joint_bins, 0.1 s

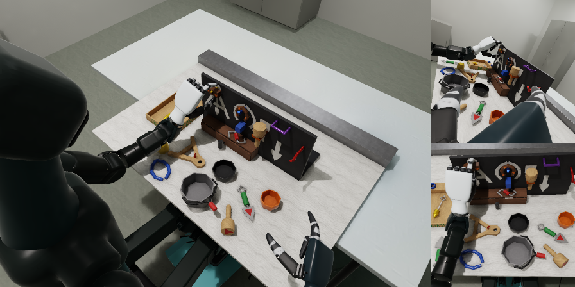R joints 1 -52 -23 -13 23 -3 27, 382 -349 257, 48 88 -5, 83 -43 36, 95, tips -2 28 199, 4 137 199, -12 80 139, -35 88 135, -57 99 133. L joints -42 6 -5 29 104 8 38, 634 138 228, 95 -23 -21, 20 -5 98, 50, tips -17 70 179, -7 172 173, 5 111 123, 28 117 119, 51 127 115. Camera 28 -422 942, 47 43 -77, 67 -74 0

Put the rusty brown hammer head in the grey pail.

128 128 128 128 128 128 128 255 128 128 128 128 128 128 128 128 128 128 128 128 128 128 128 128 128 128 128 128 128 128 125 128 128 128 128 128 128 128 128 128 128 128 128 128 128 128
